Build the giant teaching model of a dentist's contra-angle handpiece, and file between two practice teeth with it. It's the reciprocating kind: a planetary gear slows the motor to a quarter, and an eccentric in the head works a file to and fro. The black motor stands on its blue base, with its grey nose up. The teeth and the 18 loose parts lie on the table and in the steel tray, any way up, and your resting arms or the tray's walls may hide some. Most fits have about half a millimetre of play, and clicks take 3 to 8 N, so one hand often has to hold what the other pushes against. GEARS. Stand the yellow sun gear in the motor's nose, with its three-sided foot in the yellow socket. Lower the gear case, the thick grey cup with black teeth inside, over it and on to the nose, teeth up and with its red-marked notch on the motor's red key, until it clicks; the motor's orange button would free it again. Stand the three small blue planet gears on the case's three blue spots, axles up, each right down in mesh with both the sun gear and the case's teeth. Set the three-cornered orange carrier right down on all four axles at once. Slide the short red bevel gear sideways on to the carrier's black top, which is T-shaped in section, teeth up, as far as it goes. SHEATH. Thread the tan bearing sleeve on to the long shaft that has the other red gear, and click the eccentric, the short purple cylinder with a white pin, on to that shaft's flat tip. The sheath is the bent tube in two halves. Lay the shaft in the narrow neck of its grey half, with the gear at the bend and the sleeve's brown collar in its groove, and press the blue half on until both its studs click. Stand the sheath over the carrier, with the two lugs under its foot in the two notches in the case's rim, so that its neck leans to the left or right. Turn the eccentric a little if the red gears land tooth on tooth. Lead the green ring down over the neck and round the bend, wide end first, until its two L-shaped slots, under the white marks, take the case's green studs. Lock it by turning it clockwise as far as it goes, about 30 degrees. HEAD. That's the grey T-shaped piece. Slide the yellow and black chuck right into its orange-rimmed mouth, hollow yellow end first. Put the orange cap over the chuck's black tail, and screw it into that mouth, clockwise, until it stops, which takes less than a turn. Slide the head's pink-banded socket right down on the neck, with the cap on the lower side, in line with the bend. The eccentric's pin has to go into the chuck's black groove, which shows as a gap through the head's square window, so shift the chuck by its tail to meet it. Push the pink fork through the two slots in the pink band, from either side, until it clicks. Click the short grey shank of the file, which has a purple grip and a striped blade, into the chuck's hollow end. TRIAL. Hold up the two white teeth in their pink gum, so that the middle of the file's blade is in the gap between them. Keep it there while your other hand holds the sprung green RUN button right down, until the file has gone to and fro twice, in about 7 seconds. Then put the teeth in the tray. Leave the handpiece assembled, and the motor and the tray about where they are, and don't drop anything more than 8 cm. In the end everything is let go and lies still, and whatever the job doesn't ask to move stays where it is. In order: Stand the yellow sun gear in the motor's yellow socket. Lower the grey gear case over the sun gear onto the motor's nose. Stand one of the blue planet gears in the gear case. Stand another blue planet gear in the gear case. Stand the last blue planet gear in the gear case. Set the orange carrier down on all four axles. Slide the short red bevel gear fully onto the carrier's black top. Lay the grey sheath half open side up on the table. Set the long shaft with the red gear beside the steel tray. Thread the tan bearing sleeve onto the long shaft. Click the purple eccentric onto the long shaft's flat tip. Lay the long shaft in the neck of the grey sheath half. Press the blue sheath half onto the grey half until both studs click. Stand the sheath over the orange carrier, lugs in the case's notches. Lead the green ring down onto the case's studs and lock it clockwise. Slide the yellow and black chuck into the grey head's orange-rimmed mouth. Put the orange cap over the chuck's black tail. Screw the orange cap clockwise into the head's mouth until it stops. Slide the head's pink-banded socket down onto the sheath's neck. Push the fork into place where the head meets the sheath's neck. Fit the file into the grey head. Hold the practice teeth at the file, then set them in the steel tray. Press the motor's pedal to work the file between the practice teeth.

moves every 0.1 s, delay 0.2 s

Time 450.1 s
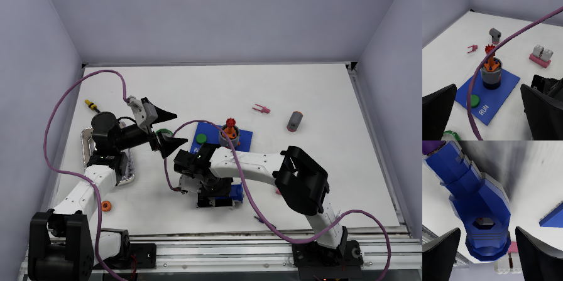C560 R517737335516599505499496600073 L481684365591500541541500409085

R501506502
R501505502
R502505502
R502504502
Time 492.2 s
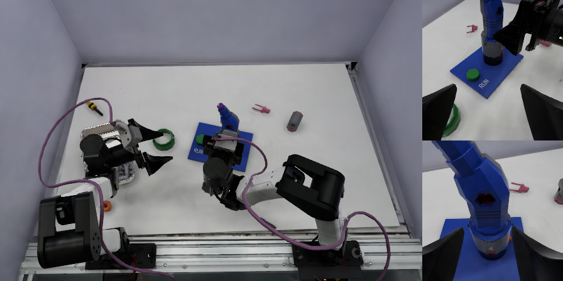C560 R515710373523503597597503477064 L469701359591500541541500409085

R501495492
R501495492
R501495494
R501497496
hold
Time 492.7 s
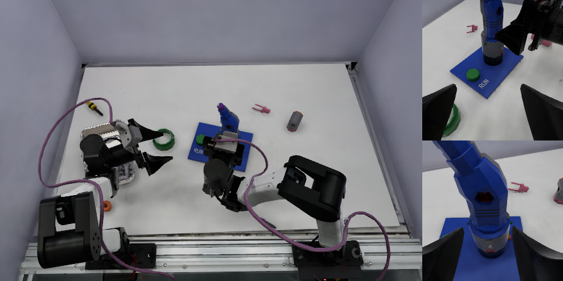C560 R515709372522503598597503478064 L469701359591500541541500409085

R501503499
R500503500
R500502500
hold
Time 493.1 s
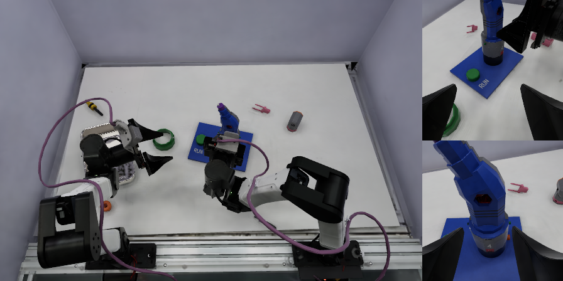C560 R515708371522503598598503478064 L469701359591500541541500409085

hold
hold
R498486501500498499521 L496497500498495500500
R497471502500496499521 L492495500496490500500
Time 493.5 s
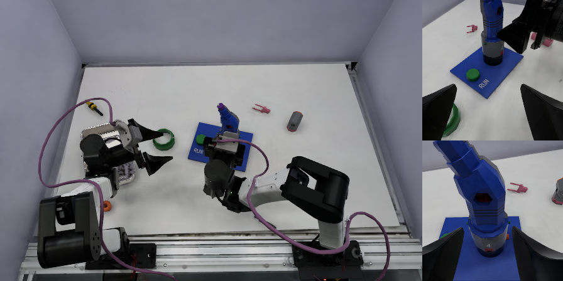C560 R515709371522503598598502478064 L469701359591500541541500409085

R496456503500493499515 L488493500494486500500
R495461503500494500500 L489496500494488500500
R489459505500491500500 L488502500491486499500
R483463507499489498500 L486506501489485499500
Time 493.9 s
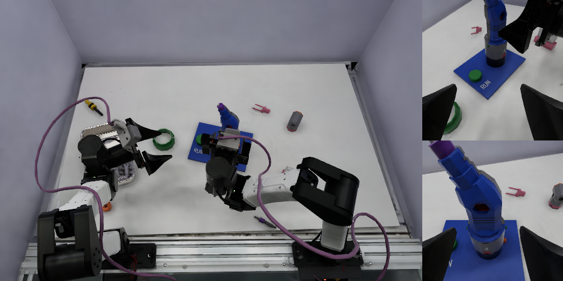C560 R516702371520503598598502480085 L468697359588500547547500412085

R480459509498486496500 L484504501488482499500
R483465508499489498500 L487504500490486500500
R480464510499487499500 L486505501489486500500
R476467512499485498500 L484505502488485500500
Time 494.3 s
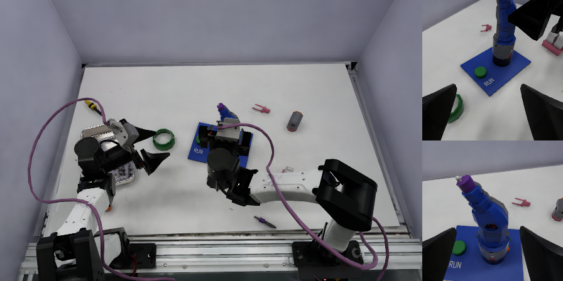C560 R513691371512504599599501488085 L465695358582502557557496418085

R470465514498483497500 L482501502488483500500
R464463515498480498500 L480493502489481501500
R461464517498478498500 L479489503489480502500
R466472516498480498500 L481491503490482502500
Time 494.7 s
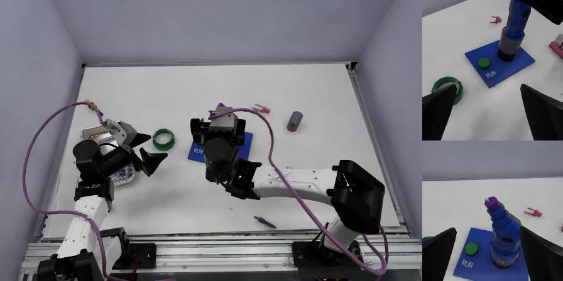C560 R506682373498505600600499502085 L462697358574509567567487427085

R461482516498478498500 L480493502488481503500
R456491517498477497500 L478495501486480503500
R459496516498479497500 L481494501488483503500
R455506518498479497500 L481492499489483504500
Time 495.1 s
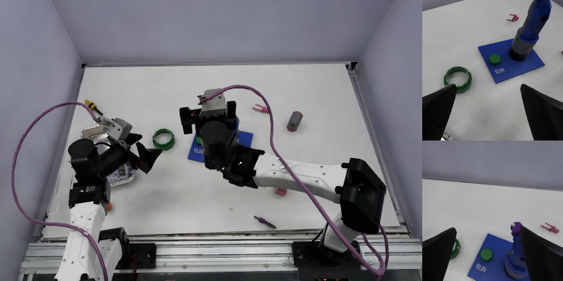C560 R496673376480507598598499520085 L457693358561517577579483441085

R453513518497477496500 L481493498488484504500
R456512517498480497500 L483493498489485504500
R457516517498479498500 L482490498490485505500
R457519515499479499500 L482491497489485505500
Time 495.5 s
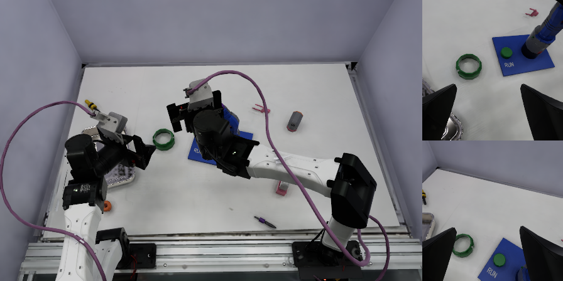C560 R485674379463511592592497538085 L452691358548528583588480456085

R457520516499479500500 L481491497489485506500
R459525517500480501500 L480489498489485506500
R461527516500481502500 L480490498489485507500
R464525515501482504500 L481492498488486507500
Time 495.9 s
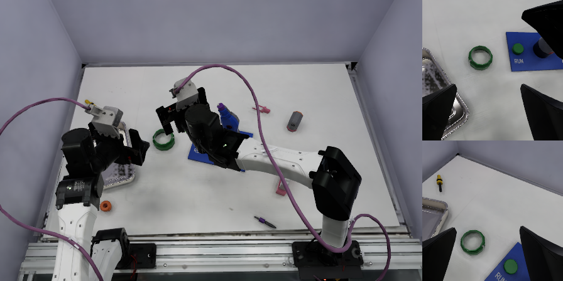C560 R474683382447518583584495554085 L447688356535538586594482470085

R466523515502484505500 L481492497489486508500
R469522514503485507500 L481491496491487508500
R472517514504487508500 L483491496492488507500
R476520514504488508500 L484492497493489506500
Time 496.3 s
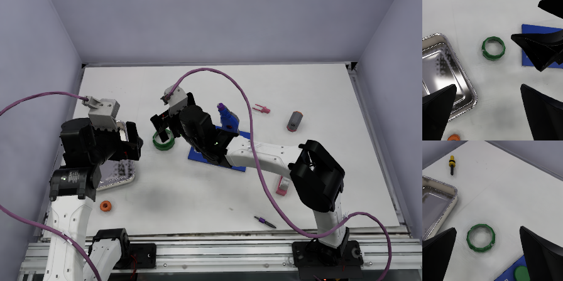C560 R466697384436524573575496566085 L443686356522550584598487483085

R479522514504489508500 L486490498494490506500
R482522513505491507500 L487490499496491505500
R486521511505492506500 L490490499497493504500
R490518510505494506500 L492491499498494503500
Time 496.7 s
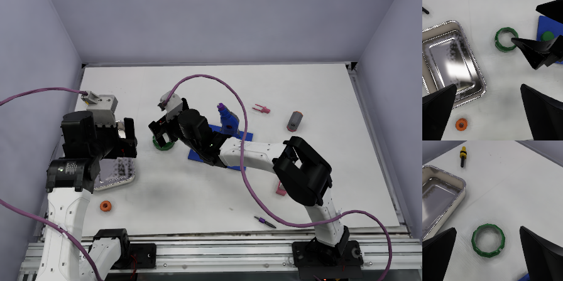C560 R460708385429525566568499574085 L439685355511559580599493492085

R493514509504495506500 L494491500499495502500
R495513510504496505500 L496491502501496502500
R497512510504497505500 L496491502501496501500
R498510510504497504500 L497490503502497501500
